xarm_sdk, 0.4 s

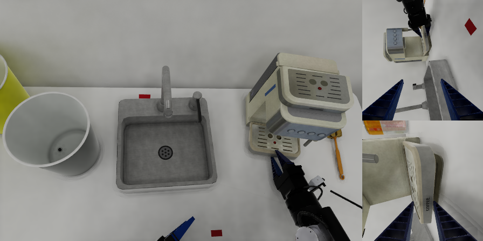R 379 -217 40, 94 2 -34, -34 7 -94, 38. L 174 111 123, 59 -78 -18, -10 14 -98, 71. Camera 158 192 827, 41 -10 -91, -4 -100 9
right.set_servo_cartesian([378.6, -217.5, 40.3, -109.9, 4.1, -90.0])
right.set_gripper_position(311)
left.set_servo_cartesian([173.8, 110.6, 122.7, -100.3, 0.3, -142.9])
left.set_gripper_position(587)

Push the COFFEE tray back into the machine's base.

right.set_servo_cartesian([301.0, -223.4, 69.4, -110.1, 4.0, -89.9])
right.set_gripper_position(316)
left.set_servo_cartesian([173.6, 110.3, 122.8, -100.2, 0.3, -142.9])
left.set_gripper_position(594)
